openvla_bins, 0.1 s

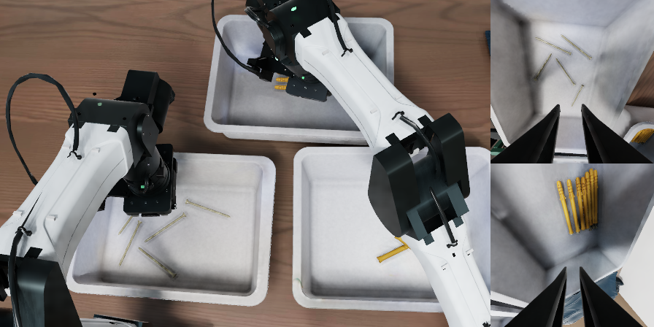R 136 -144 875, 37 8 93, 26 -97 -3, 18. L -129 54 810, 7 40 91, -2 -92 40, 30. Camera 873, -10 -38 -92

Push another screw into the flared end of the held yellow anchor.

134 136 123 127 129 143 75 129 133 139 126 124 121 84
